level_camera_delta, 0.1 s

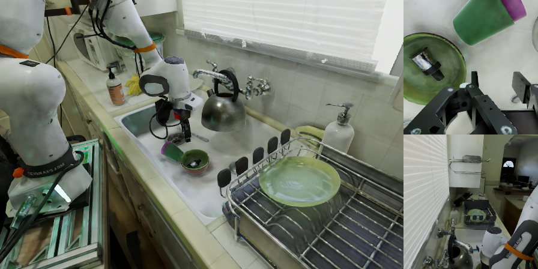R -96 576 796, 4 100 7, -22 -6 97, 47. Camera 682, -3 58 81, 100 5 0

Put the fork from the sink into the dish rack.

R481494552505548501505
